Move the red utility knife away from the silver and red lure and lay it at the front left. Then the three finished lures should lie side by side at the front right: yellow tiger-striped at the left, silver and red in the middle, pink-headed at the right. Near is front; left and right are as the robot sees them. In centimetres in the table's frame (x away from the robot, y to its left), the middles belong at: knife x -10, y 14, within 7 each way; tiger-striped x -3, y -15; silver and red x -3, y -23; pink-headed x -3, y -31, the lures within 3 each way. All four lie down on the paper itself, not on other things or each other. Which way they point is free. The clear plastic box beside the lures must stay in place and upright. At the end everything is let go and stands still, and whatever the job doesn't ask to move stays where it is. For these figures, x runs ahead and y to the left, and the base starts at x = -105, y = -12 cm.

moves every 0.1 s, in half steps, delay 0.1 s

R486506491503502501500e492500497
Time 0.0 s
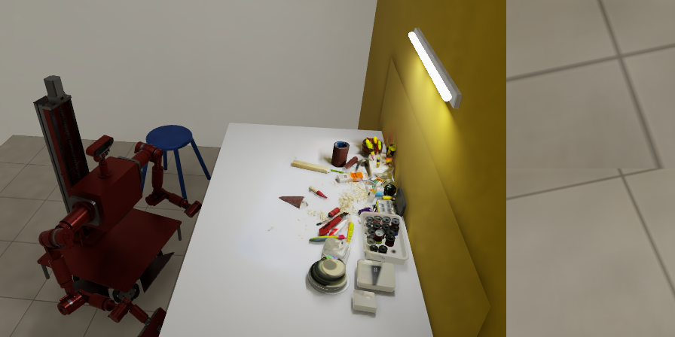C534 R408956558570567473463501407094e289919598 L467973751569567473465498406094e352922801 E500508

R447522463509510505500e469500487
R391540427516522509500e438500473
R339544396520530513500e405494462
R295536377523536515500e383482454
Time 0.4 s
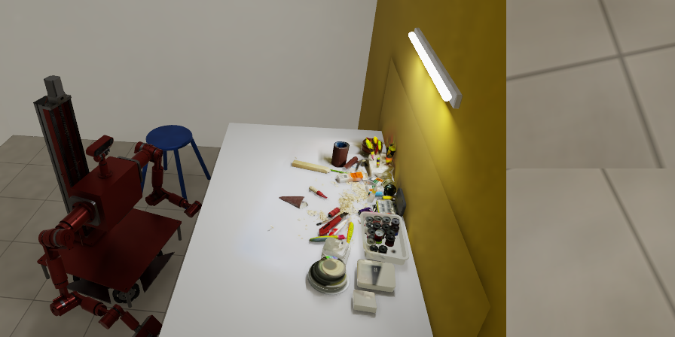C534 R391963547563572471452507412094e281918595 L467973751569567473465498406094e352922801 E500508

R266512369523540515500e364466448
R257472368517540515500e356444441
R262430377511536513500e352420436
R289386396506528510500e361398432
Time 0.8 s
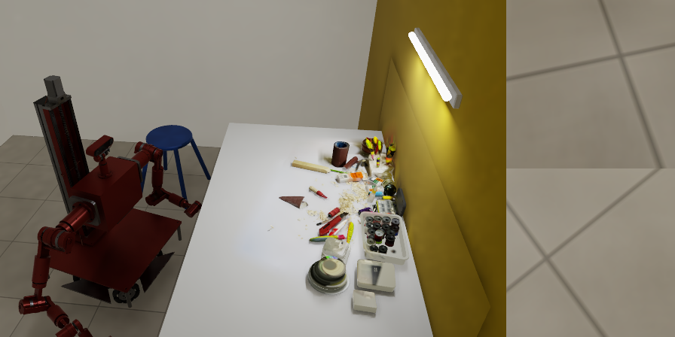C534 R341961518545583467427513433094e253909584 L467973751569567473465498406094e352922801 E500508

R331352420502520510500e380378429
R379336449500510511500e405364428
R425334478499500513500e433358430
R467344504499490513500e461362434
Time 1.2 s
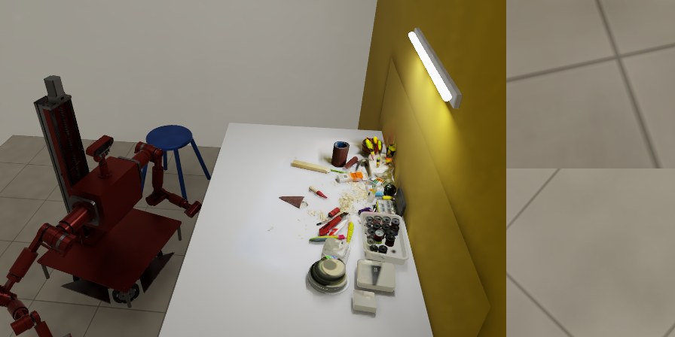C534 R307930503534586462417509444094e229884570 L467973750569567472464498407094e352922800 E500508

R497370531501484514500e483374442
R520396544503482514500e503390449
R526426548503482512500e514414460
R523450542502486510500e515440473
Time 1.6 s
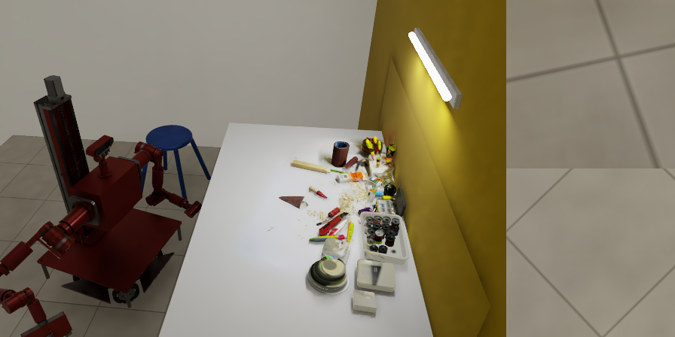C534 R307903509530589466423502436094e225860558 L467973750569567472464498407094e353922800 E500508

R513474527503492507500e512466482
R505492513e506488493
R502500506
hold
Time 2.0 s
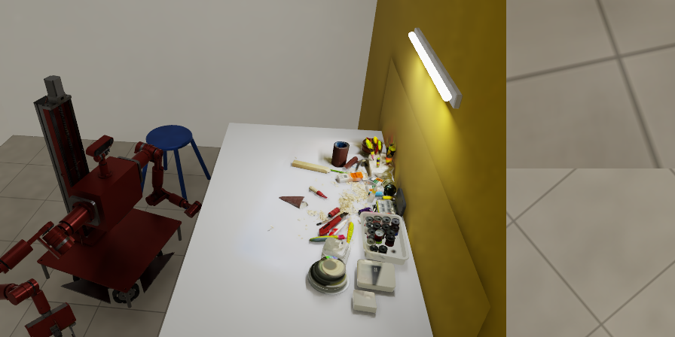C534 R310898513529591469426500432094e228852554 L467973750569567472465498407094e352922801 E500508

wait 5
R507478501500498500500 L484484509501500502500
R512458502500496500500 L470470516502500506500
R517442504500496500500 L458460523503500507500
R521432504500494500500 L449454529504500509500
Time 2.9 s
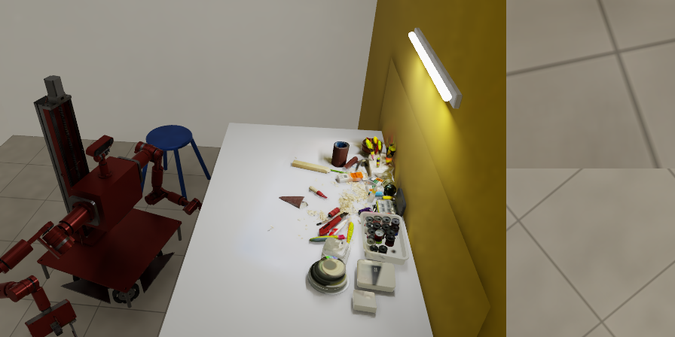C534 R311892514529591470428500431094e230849552 L463968752567569473465498406094e350921803 E500508

R523430504500494500500 L446452532504500509500
R521430504500494500500 L450454531505500507500
R512458504 L470474516
R512456504 L471490529504498505500e713340764
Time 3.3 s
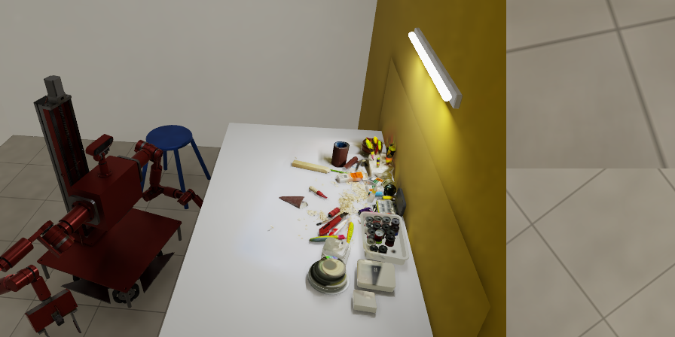C534 R316878515530591471430500428094e236841548 L453959758563573475465498406094e349917811 E500508

R510468503 L475476514502502506500e853246796
R512458504500496500500 L452468536507506508500e866188733
R519438503500494500500e522448489 L434480582508502510500e770202671
R512456502 L440492620516492513500e664264605
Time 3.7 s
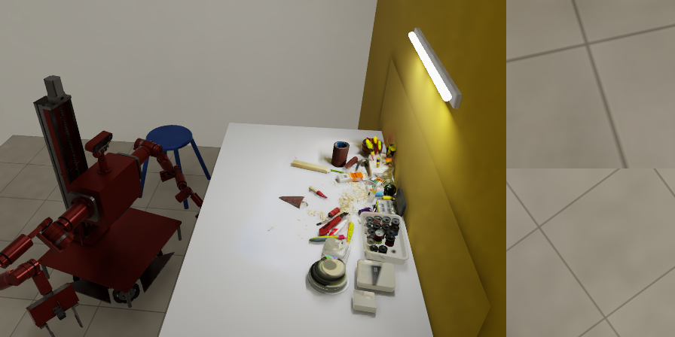C534 R319868516531591472432501427094e238832546 L449949750562572468461493408094e378893837 E500508

R513452501498496501500 L445496621513494510500e576318573
R510464503 L476470553510498504500
R514454503500496500500 L471472518502502506500
R507466501 L475470512502500506500
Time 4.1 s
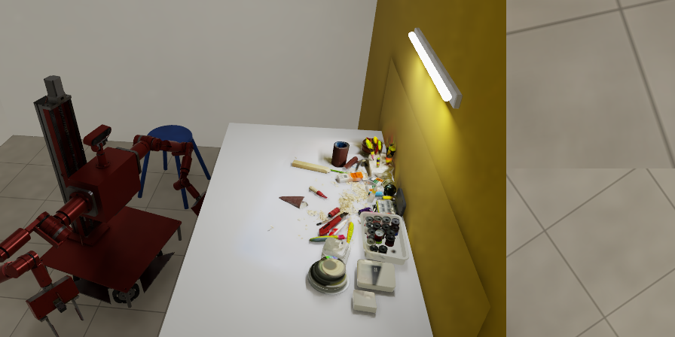C534 R321860516531591473434500425094e240822545 L440947766558578475464497407094e393865849 E500508

R512456502 L471470518501502504500
R510466503 L475470512502498506500
R512456504500496500500 L472468517501500504500
R508466503 L477470513504500505500
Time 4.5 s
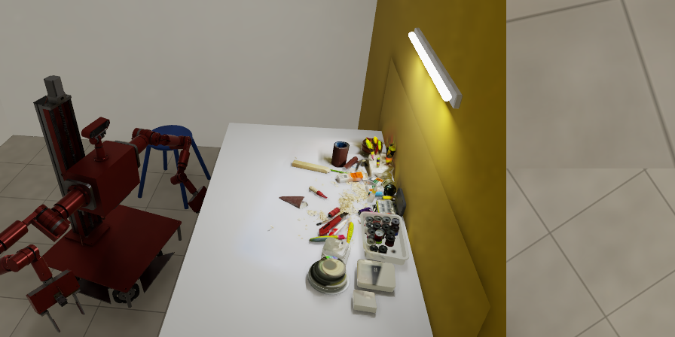C534 R324853517532591473435500424094e240813545 L435942770556580477464498407094e391856850 E500508

R512456502500496500500 L471470518502502506500
R507468502 L477470511502500506500
R512456504500496500500 L469472521501500504500
R510466503 L475472512501498504500
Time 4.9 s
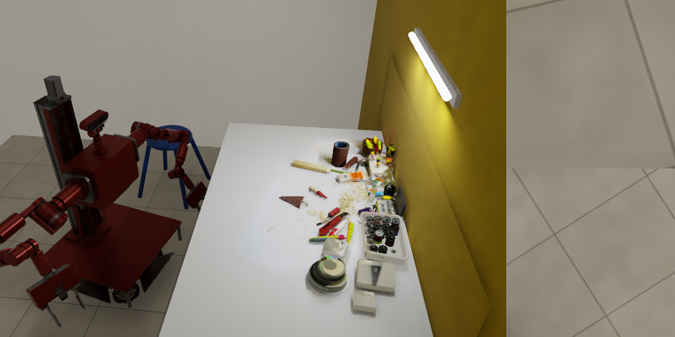C534 R326846517533591474437501423094e240802545 L429936773553582478464498407094e389846852 E500508

R513456501 L472470517503502503500
R507466502 L477472511502500506500
R512456504499496503500 L471470520502502506500
R510466503 L477472513502500506500
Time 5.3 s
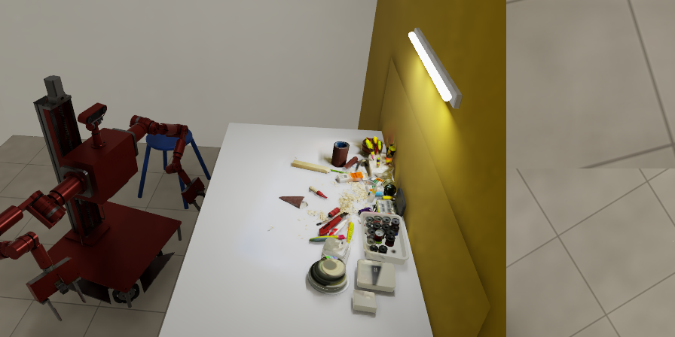C534 R328838518532591475438500421094e241791544 L423930776550584479464498407094e387836853 E500508

R512456502500496500500 L471470518501500504500
R509468501 L477474513503500503500
R512458502 L471470520502502506500
R510466503 L477472511502498506500
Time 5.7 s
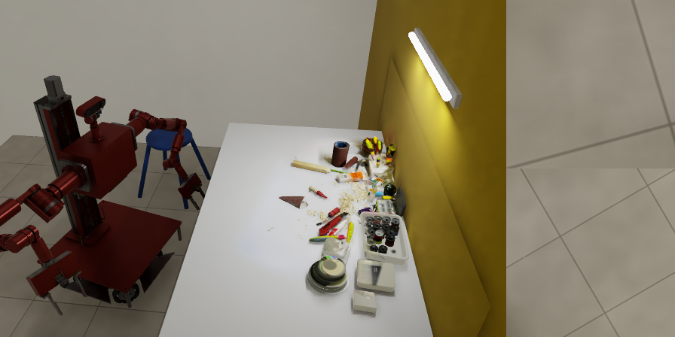C534 R331830518533591475440500420094e242781544 L418925780547586480464498407094e386827855 E500508

R512456504500496500500 L471468518502500506500
R509466501 L477474513502500506500
R512458504500496500500 L471470520501502504500
R510468503 L477474511501500504500
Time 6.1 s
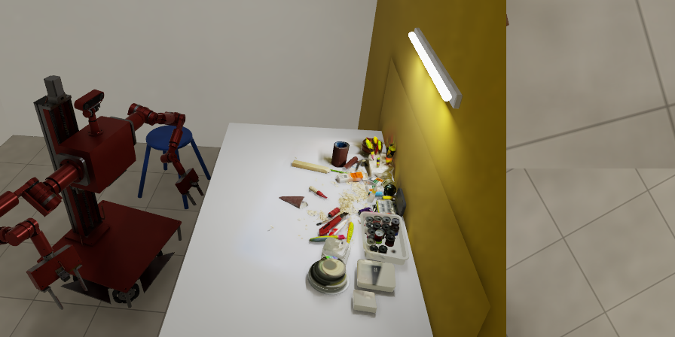C534 R333822519533591476441500419094e244771544 L412919783544588481464498407094e385818856 E500508

R514456503501496502500 L471470518502500506500
R510468503 L478474511502498506500
R514458503500496500500 L471468520502502506500
R510468503 L479474513501500504500
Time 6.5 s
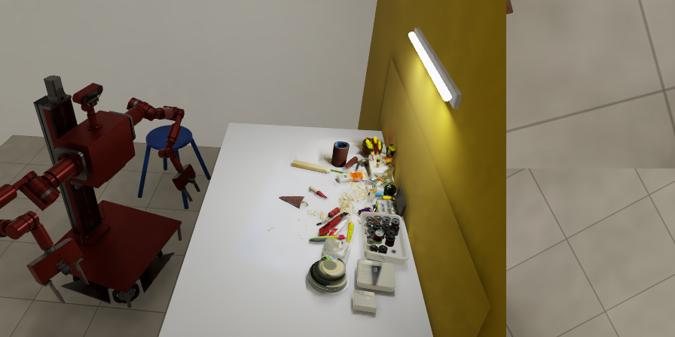C534 R335815519534591477443500418094e245762543 L408914786541590483464499407094e384811857 E500508

R514456503 L471470520503500503500
R512466502 L477474513504500505500
R516458502500492500500 L473468519502502506500
R512468502500494500500e509472496 L477474512502500506500
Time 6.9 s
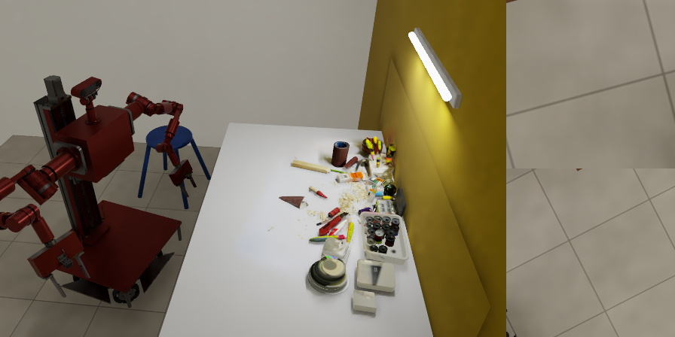C534 R338808520534591477445500417094e247753542 L402909789538591485463499407094e382803858 E500508

R514460503500494500500e513464495 L473468517502500506500
R512468502 L479474513501498504500
R514462503501494502500 L471470520501500504500
R512470502 L479476513501500504500
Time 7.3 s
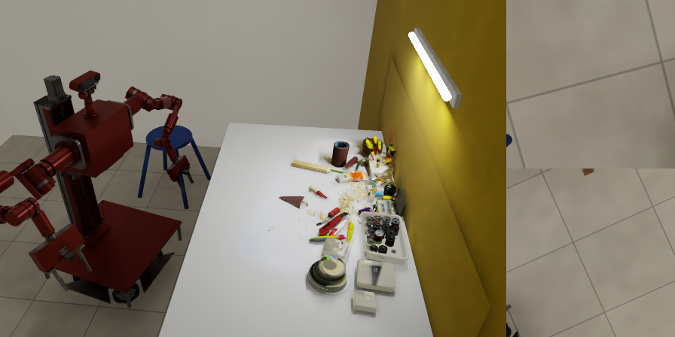C534 R341800520535591479448500414094e249746542 L397903793535593486464499407094e382795859 E500508

R516458502500492500500 L473468519502502506500
R512468502500494500500 L479474513502500506500
R517460504500494500500 L471466518505500507500
R527440504500490500500 L459456527500500504500
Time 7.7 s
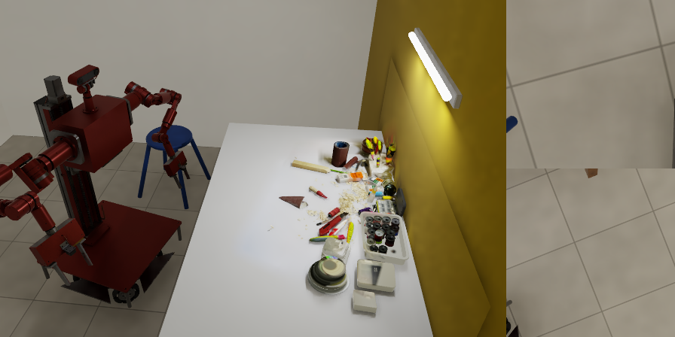C534 R344792521536592481453500412094e252736541 L391897796531594487463499407094e381785860 E500508

R516458502500494500500 L473466517504500505500
R517458504500494500500 L473464517507500508500
R527440504500490500500 L459454527500500506500
R519458503498492501500 L472466517504500505500
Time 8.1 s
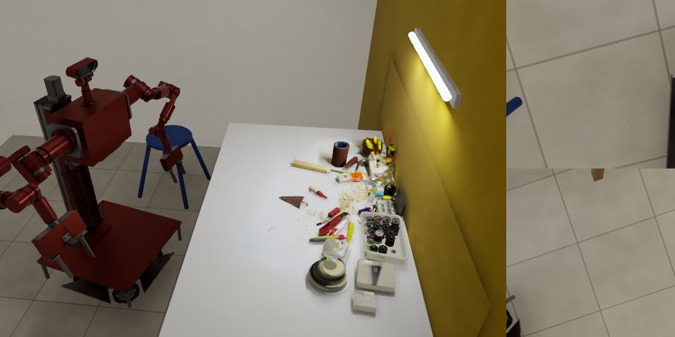C534 R350781521537591483459500409094e256726540 L384889802527596489464499407094e380776862 E500508

R517458504500492500500 L473464517505500507500
R527440504500490500500 L458452525504500509500
R530430505500488500500 L453448534501502508500
R519458503500492500500 L472466517505500507500
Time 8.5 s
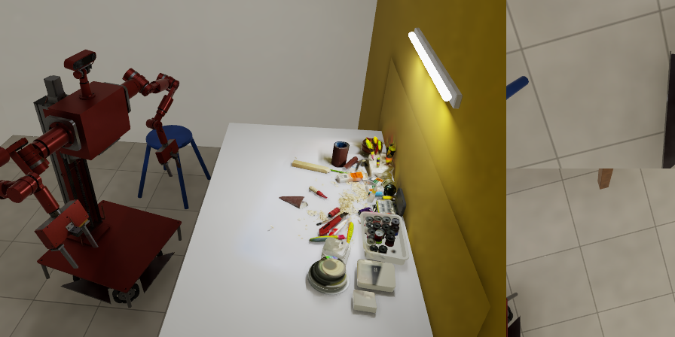C534 R355770522538591486465500406094e260715540 L376881807522597490463499407094e379765863 E500508

R518460502500494500500 L472464517507500506500
R522450502500492500500 L468458521503500507500
R521448504500492500500 L466458522503500507500
R512470504 L481476512
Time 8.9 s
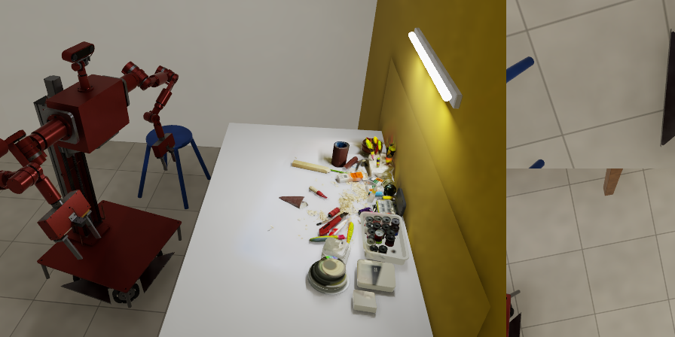C534 R359762523539591488470500405094e263706539 L370874811517598493463500407094e379757863 E500508

R503490501 L495492504
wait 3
B505501502
B510502506
B514503509
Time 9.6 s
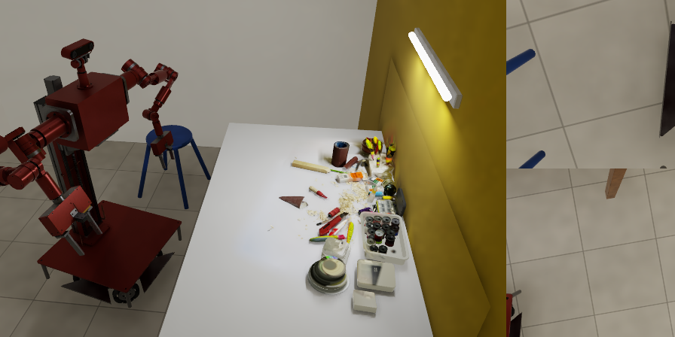C534 R360760523539591488471500404094e266703539 L369873811517598494463500407094e379754864 E500508

B517504510
B518504511
B518504511
B518504512
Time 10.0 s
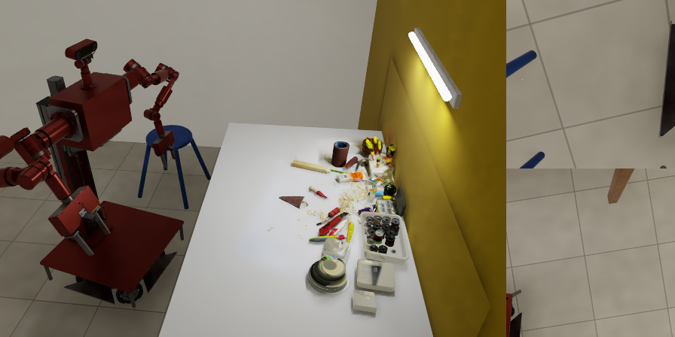C534 R368760523540591489473500404094e272703538 L372873812517598494465500406094e380754864 E500508

B518504512
B518504512
B518504512
B518504511
